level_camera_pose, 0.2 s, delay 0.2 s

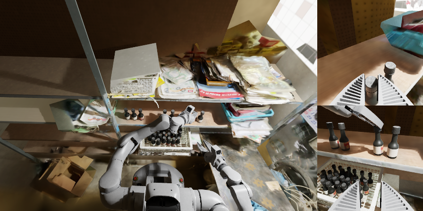R 338 1021 463, -25 47 84, 96 0 28, 43. L 302 939 680, 56 51 65, 76 1 -66, 25. Camera 1075, 2 79 62, 100 -3 0
R585755366475547584596500528043 L575735420556551565576501434025

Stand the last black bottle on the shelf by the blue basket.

R584755366475547584596500528044 L576736420556552565576500435044
